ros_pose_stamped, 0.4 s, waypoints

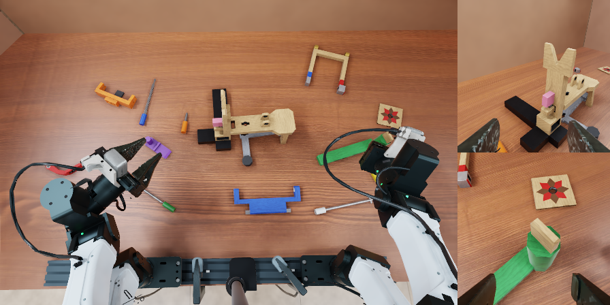R 290 -366 104, 69 -31 -65, -42 -91 -1, 56. L 260 202 205, 73 -69 -4, -69 -73 1, 49. Camera 62 30 787, 31 0 -95, -1 -100 0
right_pose: {position: {x: 0.2898, y: -0.3656, z: 0.1044}, orientation: {x: 0.886, y: -0.196, z: 0.411, w: 0.086}}
right_gripper: {position: 0.0565}
left_pose: {position: {x: 0.2602, y: 0.2019, z: 0.2050}, orientation: {x: 0.673, y: -0.261, z: 0.642, w: 0.260}}
left_gripper: {position: 0.0495}

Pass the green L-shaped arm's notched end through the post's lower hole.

right_pose: {position: {x: 0.2904, y: -0.3733, z: 0.1113}, orientation: {x: 0.875, y: -0.216, z: 0.420, w: 0.106}}
right_gripper: {position: 0.0561}
left_pose: {position: {x: 0.2560, y: 0.2018, z: 0.2056}, orientation: {x: 0.666, y: -0.272, z: 0.646, w: 0.254}}
left_gripper: {position: 0.0498}
